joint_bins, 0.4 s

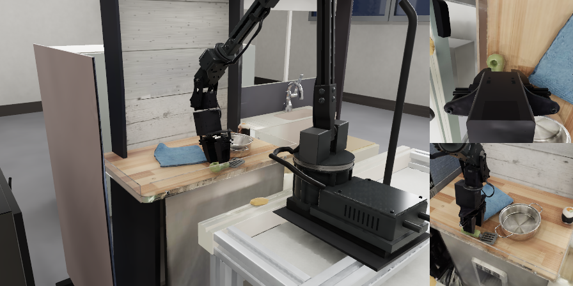R joints 13 8 37 3 57 -86, 217 51 26, -24 -2 -97, 96 10 -24, 29. Camera -350 467 290, 77 -55 -32, -58 -81 0

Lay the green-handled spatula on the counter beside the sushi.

134 136 113 129 135 133 128
